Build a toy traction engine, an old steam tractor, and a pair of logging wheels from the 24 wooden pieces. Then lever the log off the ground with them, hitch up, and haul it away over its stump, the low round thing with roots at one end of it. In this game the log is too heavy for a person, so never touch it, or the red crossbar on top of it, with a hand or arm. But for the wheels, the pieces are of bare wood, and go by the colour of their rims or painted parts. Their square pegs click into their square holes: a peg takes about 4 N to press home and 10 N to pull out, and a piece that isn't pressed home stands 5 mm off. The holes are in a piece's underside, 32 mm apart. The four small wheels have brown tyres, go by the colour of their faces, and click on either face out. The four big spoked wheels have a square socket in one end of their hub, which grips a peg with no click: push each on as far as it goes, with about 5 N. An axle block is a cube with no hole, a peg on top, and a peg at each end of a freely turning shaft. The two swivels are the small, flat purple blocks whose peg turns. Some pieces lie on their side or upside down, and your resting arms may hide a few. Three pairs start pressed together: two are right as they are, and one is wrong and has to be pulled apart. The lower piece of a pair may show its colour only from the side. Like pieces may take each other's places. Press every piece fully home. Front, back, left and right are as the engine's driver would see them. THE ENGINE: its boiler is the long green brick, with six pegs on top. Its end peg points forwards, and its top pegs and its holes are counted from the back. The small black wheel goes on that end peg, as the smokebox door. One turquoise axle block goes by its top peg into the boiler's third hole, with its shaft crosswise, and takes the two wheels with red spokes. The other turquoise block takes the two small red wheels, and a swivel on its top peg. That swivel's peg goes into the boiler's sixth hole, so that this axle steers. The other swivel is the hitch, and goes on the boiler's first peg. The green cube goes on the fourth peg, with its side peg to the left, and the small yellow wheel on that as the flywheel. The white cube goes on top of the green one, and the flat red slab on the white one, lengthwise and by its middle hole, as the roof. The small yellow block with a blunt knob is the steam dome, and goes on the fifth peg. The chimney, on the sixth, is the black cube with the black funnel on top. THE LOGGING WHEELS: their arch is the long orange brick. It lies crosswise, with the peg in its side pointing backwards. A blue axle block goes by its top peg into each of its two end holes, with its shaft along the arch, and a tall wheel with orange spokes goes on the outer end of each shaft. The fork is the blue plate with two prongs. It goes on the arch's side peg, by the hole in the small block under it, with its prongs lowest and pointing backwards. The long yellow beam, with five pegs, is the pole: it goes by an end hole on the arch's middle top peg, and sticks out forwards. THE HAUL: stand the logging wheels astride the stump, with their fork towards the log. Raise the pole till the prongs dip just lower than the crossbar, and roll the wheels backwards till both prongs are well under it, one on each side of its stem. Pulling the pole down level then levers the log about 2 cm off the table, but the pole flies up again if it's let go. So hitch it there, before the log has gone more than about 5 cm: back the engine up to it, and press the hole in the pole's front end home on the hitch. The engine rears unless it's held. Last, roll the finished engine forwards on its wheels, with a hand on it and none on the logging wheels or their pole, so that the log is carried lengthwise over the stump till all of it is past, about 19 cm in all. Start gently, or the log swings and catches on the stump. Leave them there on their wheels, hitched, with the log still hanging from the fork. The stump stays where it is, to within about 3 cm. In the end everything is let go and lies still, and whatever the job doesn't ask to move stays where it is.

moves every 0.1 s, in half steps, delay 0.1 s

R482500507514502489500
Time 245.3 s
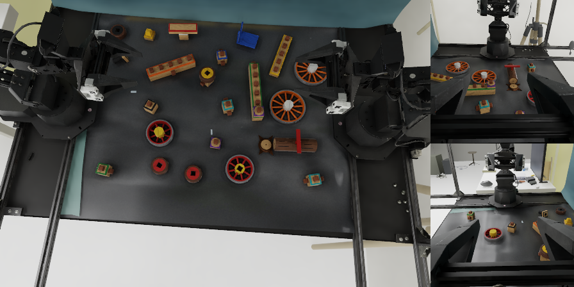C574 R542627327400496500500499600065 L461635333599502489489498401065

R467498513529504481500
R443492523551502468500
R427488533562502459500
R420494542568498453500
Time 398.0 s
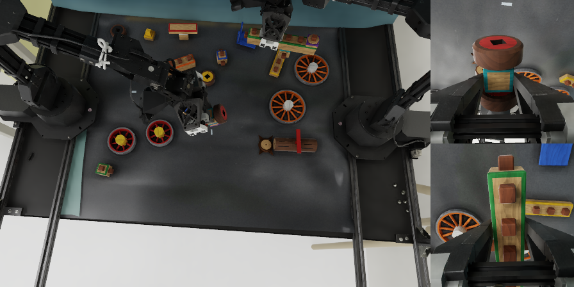C574 R546666379494600497532505595031 L507667322555583501488507599030

R607508519494528494490 L533488559478484419490
R582512508494522496490 L512474554476488419490
R526528505504502504490 L484454547474490419490
R482540507513484511490 L462444540472494419490
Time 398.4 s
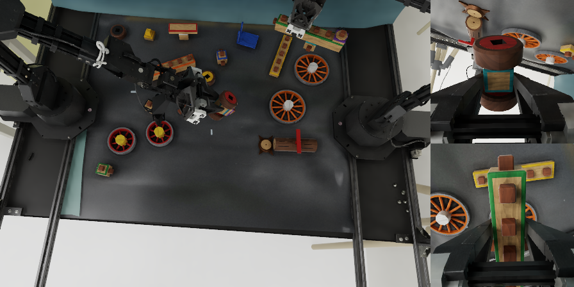C574 R561664383492600499545504589031 L509664331587549496489527596031

R438548509529464521490 L437430533472498421490
R414550510539454528490 L419424528471500425490
R402542504545448532490 L423434521475500441490
R402536500550448534490 L435446515482500457490
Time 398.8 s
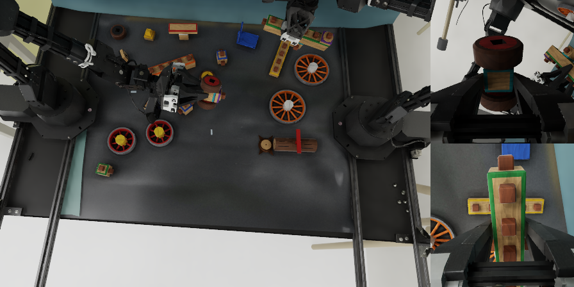C574 R548669387472594519523488597031 L496652335599507492504544590031

R405526490552450534490 L460470512489500476490
R409522480552450534490 L480488511494498490490
R412514462550448536490 L494494508
R416510448550448538490 L496498508
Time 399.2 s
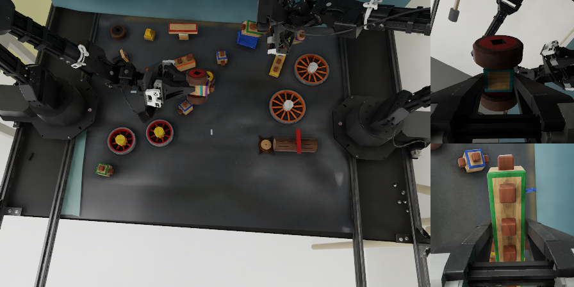C574 R531669385443575534499457590031 L491648336600498491509547588031

R429504431548452540490 L498498508
R438502419546452542490 L498498506
R453502394542450544490 L498498506
R464502373536446544490 L498500506
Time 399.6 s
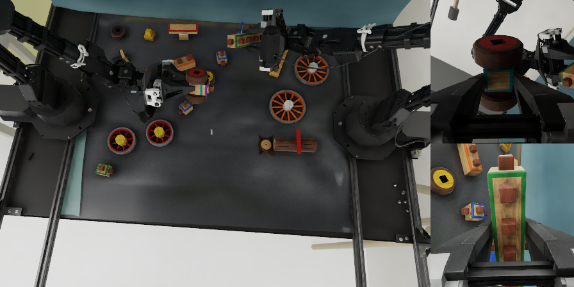C574 R518663373416542533491429570031 L491648336600497491509547588031

R480498357530444545490 L500498504
R493492352524446547490
R483498379516458537490
R468506405509468528490
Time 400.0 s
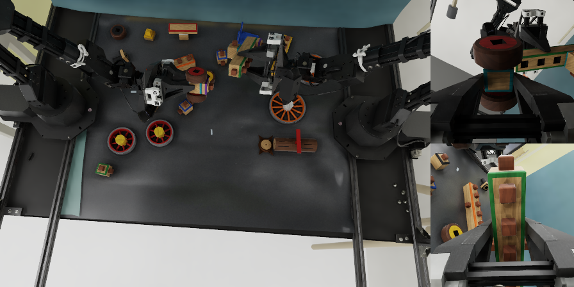C574 R514655350401509509497415552031 L491648337600497492509548587031

R456522448500482510490
R447530478498492500490
R464530496496498496490
R482530499496500494490
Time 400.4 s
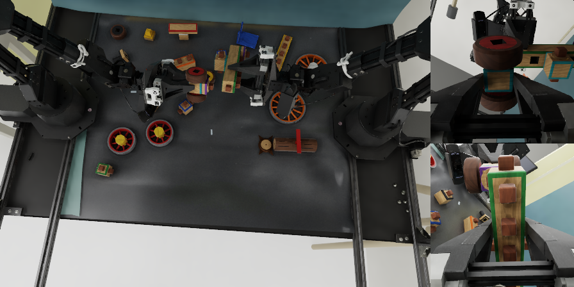C574 R506654344400502502499413550031 L491648337600497492509548587031

R494530498496500494490
R496532496496500494490
R498532496496500494490
R498530496496500494490
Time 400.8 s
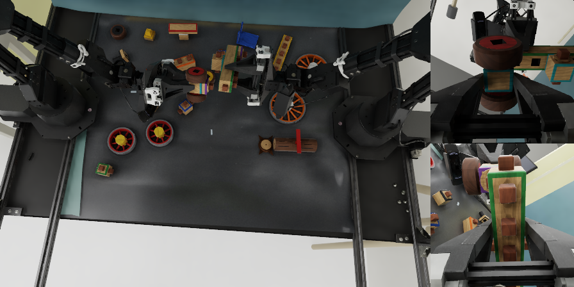C574 R506656344400502502499414550031 L491648337600497492508548587031

R500522496
R500514498
R502510498
R502504498
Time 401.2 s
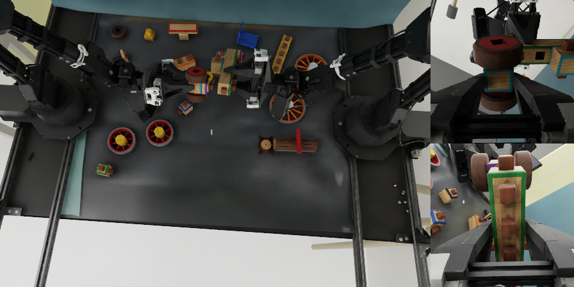C574 R505658344400504502498414551031 L491648337600497492509548587031

R502504498
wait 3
R502504498
R500506496502498498490
R496504498
R490504500
R488500503
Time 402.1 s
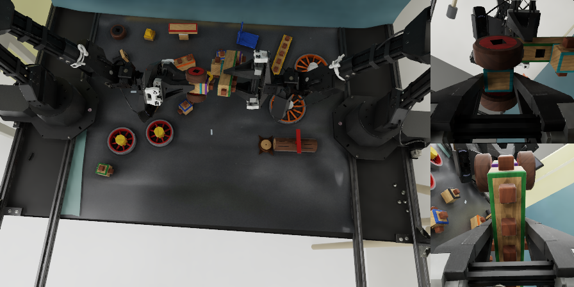C574 R505659343400505501497414551031 L491648337600497492508548587031

R486498505
R488494503
R490494502
R492494502
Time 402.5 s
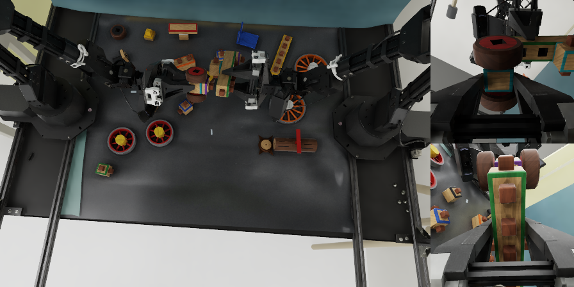C574 R504660343400505501496414551031 L491648337600497492508548587031

R494492502
R494494500
R494494502
R494494502
R498496500
hold
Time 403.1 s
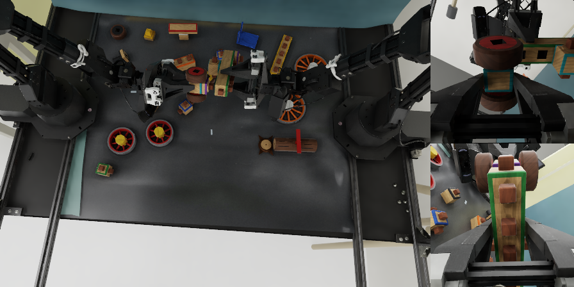C574 R504659343400505501496414551031 L491648337600497492508548587031

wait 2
R498498500
hold
R496498500
R494498500
R494500498
R496502498
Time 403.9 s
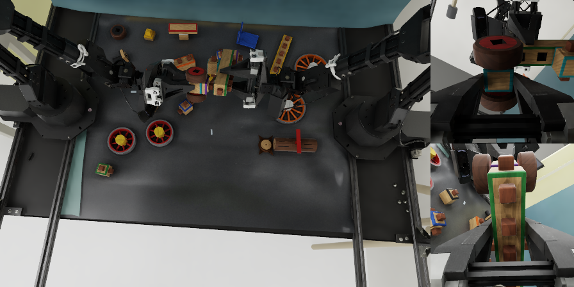C574 R503658344400504501497414551031 L491648337600497492508548587031

R494504500
R494504502
R494504502
R494504500
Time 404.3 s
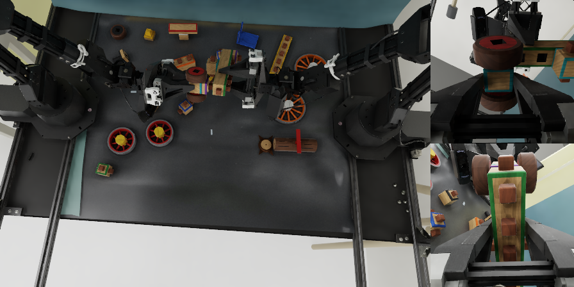C574 R502658344400504501497414551031 L491648337600497492508548587031

R490504500
R488502503
R490504500
R494504500
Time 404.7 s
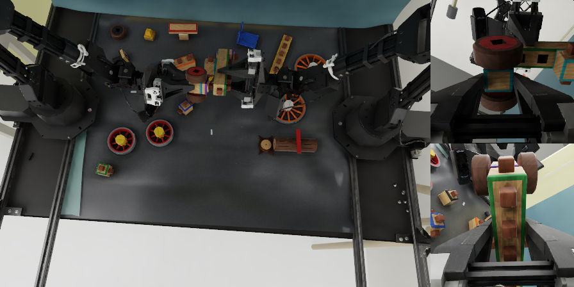C574 R501659344400504501497414551031 L491648337600497492508548587031

R496502500
R496504500
R496504500
hold
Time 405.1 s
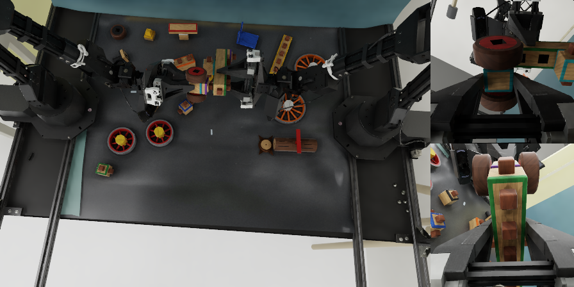C574 R501659344400505501497414551031 L491648337600497492508548587031

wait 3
R516498499
R532494499500502502490
R528498497
R514500497500500500490
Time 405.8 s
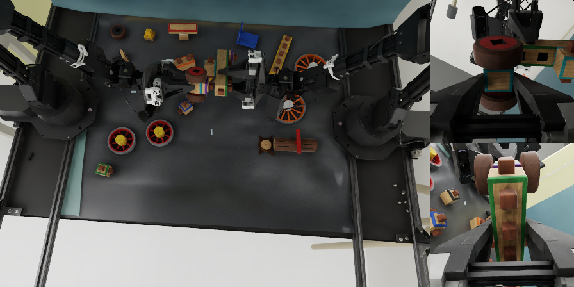C574 R503659343400504502497414551031 L491648337600497492508548587031

R520476509500508502490
R533454521502518504490
R543444526502522506490
R545450524500520506490
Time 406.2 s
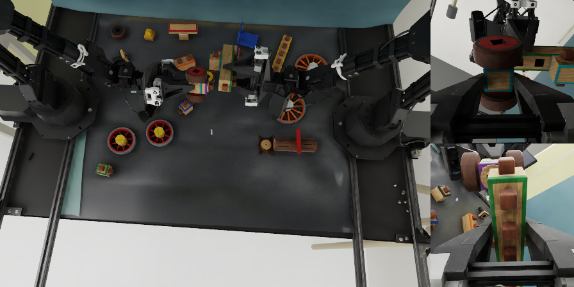C574 R506653346400502510503413550031 L491648337600497492508548587031

R533472515498514502490
R518490507498506500490
R510502500
R508502500
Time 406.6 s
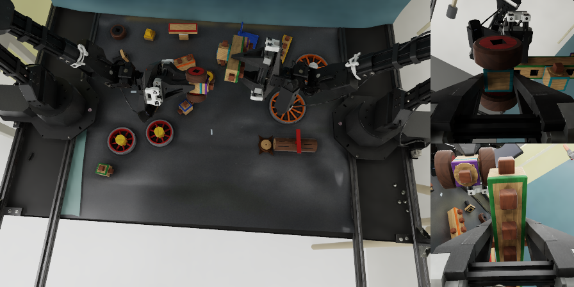C574 R509649348401500515508414550031 L491648337600497492508548587031

R508502500
R508502500
R506500498
R504502500
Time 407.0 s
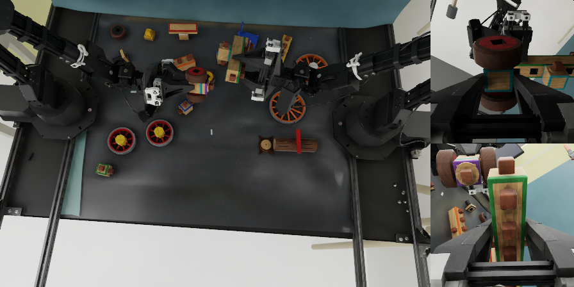C574 R510649348401500515507414550031 L491648337600497492508548587031

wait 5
R494520490500498494490
R485538479500494490490
R479554475501492486490
R477558469501490486490
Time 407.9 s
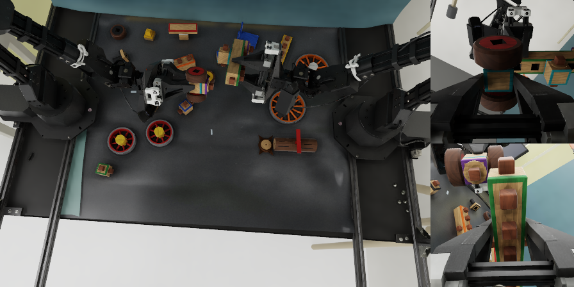C574 R509654346401505513502414551031 L491648337600497492508548587031

R473536481502494492490
R470514491
R470502499
R472502501
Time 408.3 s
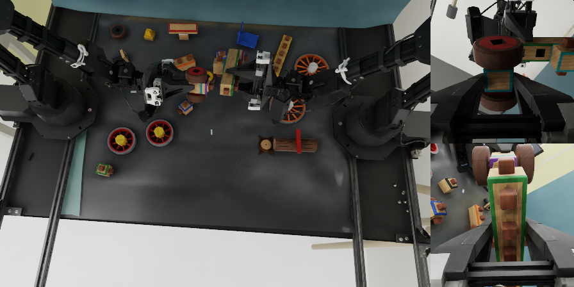C574 R506658344401509511498414551031 L491648337600497492508548587031

R480502501
R488502497
R490500496
R492500496
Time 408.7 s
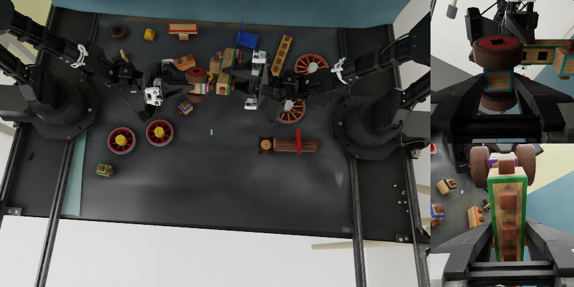C574 R505659344401509511498414551031 L491648337600497492508548587031

R492500496
R492500496
R494500496
R496500500
hold
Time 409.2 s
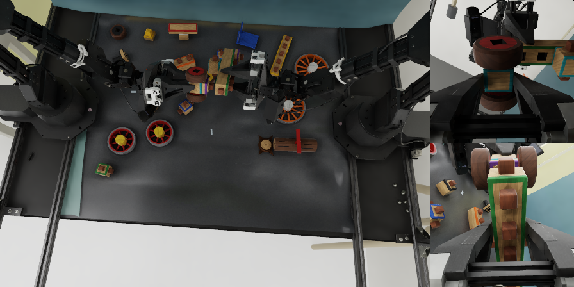C574 R504659344401509510498414550031 L491648337600497492508548587031

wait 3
R498500498
R498502496
R496500498
R496500500
R496500500
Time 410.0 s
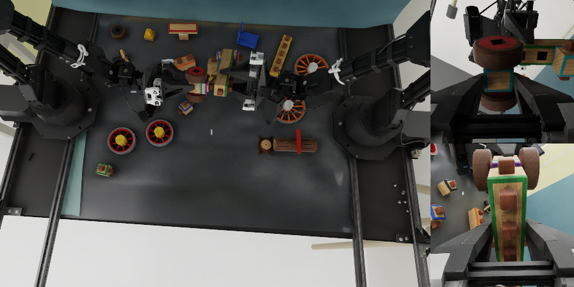C574 R503659344401509510497413550031 L491648337600497492508548587031

R496500502
R496502500
R496500500
R496502500
